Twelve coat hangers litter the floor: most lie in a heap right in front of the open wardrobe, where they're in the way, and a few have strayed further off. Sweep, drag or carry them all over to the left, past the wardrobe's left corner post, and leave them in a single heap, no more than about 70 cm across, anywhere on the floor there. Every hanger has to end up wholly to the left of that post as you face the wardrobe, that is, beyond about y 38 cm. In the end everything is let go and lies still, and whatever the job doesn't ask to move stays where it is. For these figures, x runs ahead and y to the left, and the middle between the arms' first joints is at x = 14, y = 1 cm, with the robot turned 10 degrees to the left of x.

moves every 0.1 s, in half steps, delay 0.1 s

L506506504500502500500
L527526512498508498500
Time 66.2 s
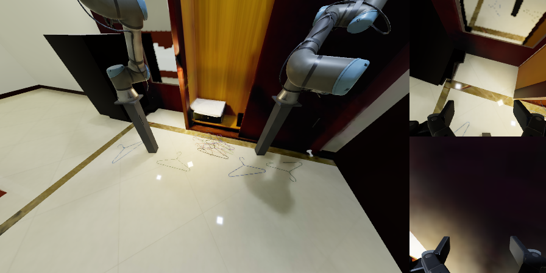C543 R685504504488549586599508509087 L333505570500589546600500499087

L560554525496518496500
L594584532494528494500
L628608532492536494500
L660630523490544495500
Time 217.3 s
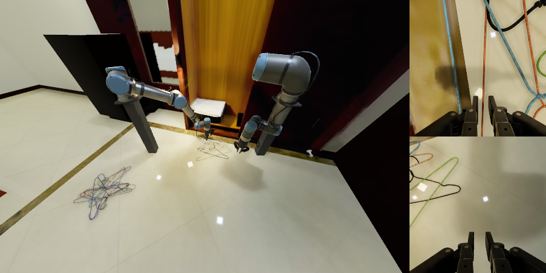C543 R579698409497599510584508446020 L510769519500600500458500409018

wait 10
L500496500
hold
hold
L504496502
L504496502
L504496502
L504498502
hold
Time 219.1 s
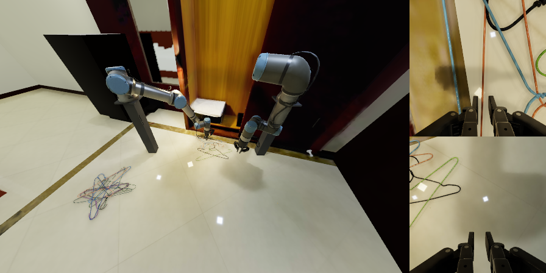C543 R579698409497599510584508446020 L510768519500600500458500409018

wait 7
L498502500
hold
hold
hold
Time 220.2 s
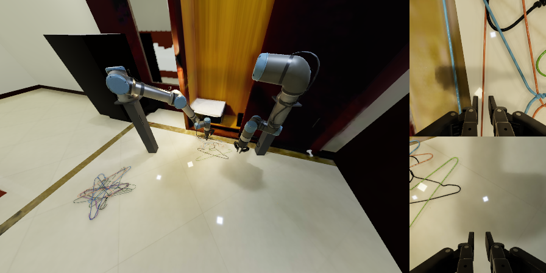C543 R579698409497599510584508446020 L510768519500600500458500409018

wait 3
L498500500500500500481
L498500500500500500481
L498500500500500500482
hold
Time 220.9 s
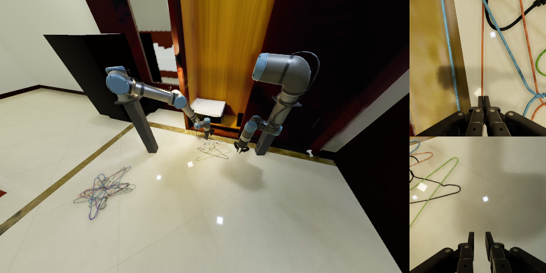C543 R579698409497599510584508446020 L510769519500600500458500409003

hold
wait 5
L500494502498500496497
L500488504496500494497
L497478514496500494497
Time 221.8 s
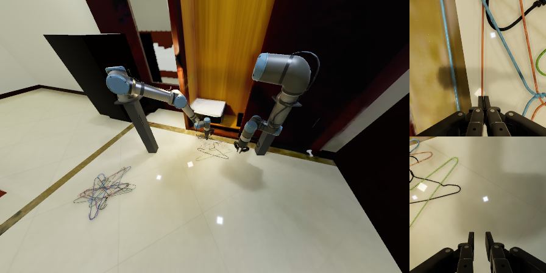C543 R579698409497599510584508446020 L510768519501600500458500409003

L495472524
L491456515
L490442499
L493454490
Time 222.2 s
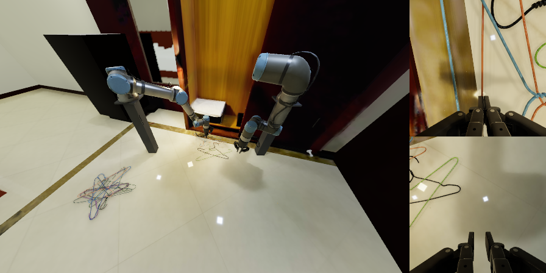C543 R579698409497599510584508446020 L509764523503600498458500409003

L500478494
hold
L500502496
L500502496
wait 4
L510504469500512500497
L540510397500542500497
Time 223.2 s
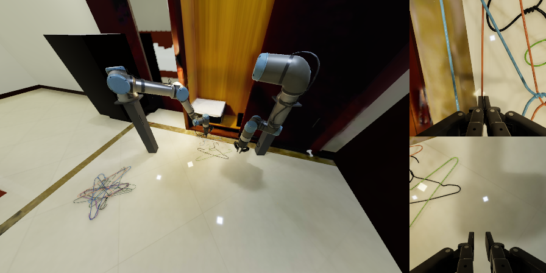C543 R579698409497599510584508446020 L508758521503600498458500409003

L566518304500578500497
L571522241500600500497
L553522238500598500497
L529514308500572500497
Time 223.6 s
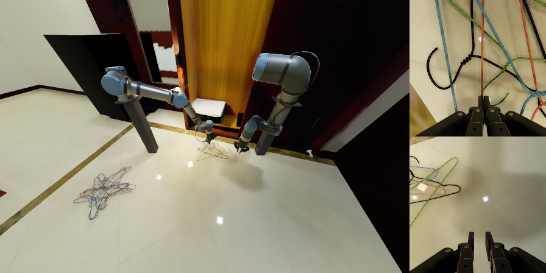C543 R579698409497599510584508446020 L518761487502600497422500437003

L510508405500536500497
L501502476500510500497
hold
hold
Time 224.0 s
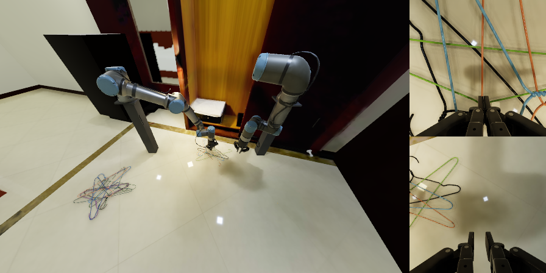C543 R579698409497599510584508446020 L521762469501600497410500457003

hold
L498498502500500500514
L498494502500500500513
L500468494500500500513
L507442488
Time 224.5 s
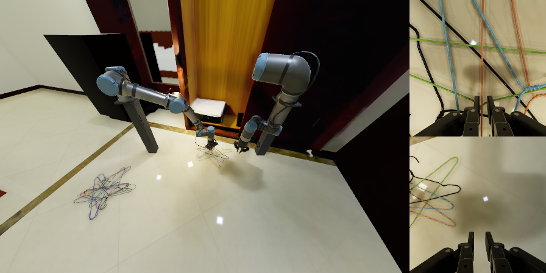C543 R579698409497599510584508446020 L520763469501600496409499457014

L507450488
L508476494
L506496500
L504496500
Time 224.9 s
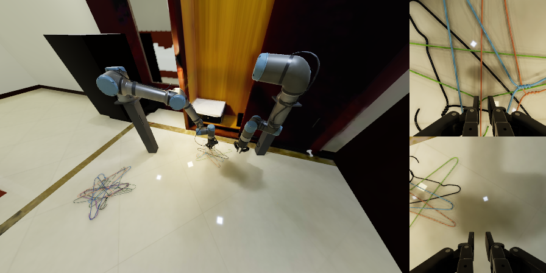C543 R579698409497599510584508446020 L520756468501600496409500457016

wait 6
L500502498500496500500
L500504494500488500500
L499508488500478502500
L497514482502466502500
